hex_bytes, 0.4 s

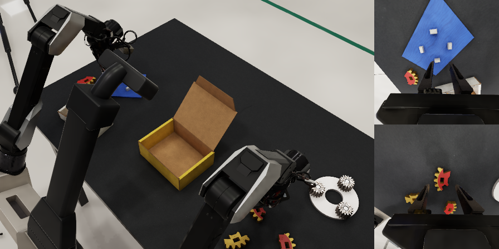R 201 913 487, -5 98 20, 97 0 26, 64. L -263 906 996, 19 98 8, 55 -4 -83, 34. Camera 964, 0 76 65, 100 0 0

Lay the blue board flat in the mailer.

8008008008008008005708817D482B8677FD739A9E
